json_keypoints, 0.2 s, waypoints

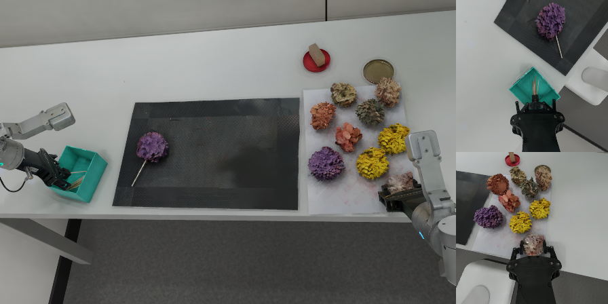R 482 -345 28, 64 17 -75, 26 -97 0, 48. L 490 358 57, 15 -19 -97, -78 -62 0, 1. Camera 155 -205 853, 43 22 -88, 10 -98 -19
{"right": {"points": [404.8, -365.8, 117.5, 473.3, -312.3, 28.1, 490.9, -378.1, 28.1]}, "left": {"points": [472.3, 381.5, 172.9, 482.1, 351.9, 56.6, 498.4, 364.9, 56.5]}}

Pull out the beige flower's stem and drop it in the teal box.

{"right": {"points": [406.1, -365.9, 118.3, 480.4, -333.3, 29.1, 486.6, -356.5, 29.0]}, "left": {"points": [473.3, 380.3, 173.9, 483.9, 350.3, 57.7, 499.6, 362.7, 57.7]}}
